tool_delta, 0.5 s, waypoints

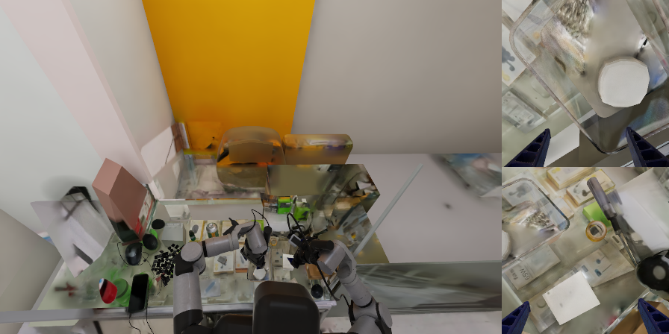R 230 1052 455, -40 80 45, 59 -16 79, 93. L 26 1130 418, 0 100 1, 80 0 -60, 67. Camera 1227, 1 71 70, 100 -2 0

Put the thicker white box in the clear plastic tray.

R442486579536467461499 L448346535500500485499
